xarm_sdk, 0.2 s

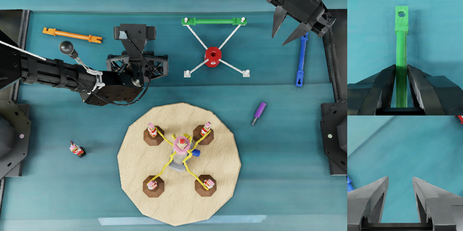R 238 -259 104, -32 28 -91, 64 77 1, 27. L 233 95 29, 76 -2 -65, -2 -100 1, 11. Camera -160 12 775, 28 -1 -96, 0 -100 1
right.set_servo_cartesian([237.7, -258.7, 104.3, 179.1, -25.1, 140.6])
right.set_gripper_position(333)
left.set_servo_cartesian([233.4, 95.5, 28.8, 179.3, -49.7, -0.7])
left.set_gripper_position(135)

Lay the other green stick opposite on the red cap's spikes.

right.set_servo_cartesian([233.8, -298.5, 90.8, 179.8, -24.9, 151.4])
right.set_gripper_position(341)
left.set_servo_cartesian([224.1, 77.7, 50.5, 172.5, -51.5, -5.9])
left.set_gripper_position(4)
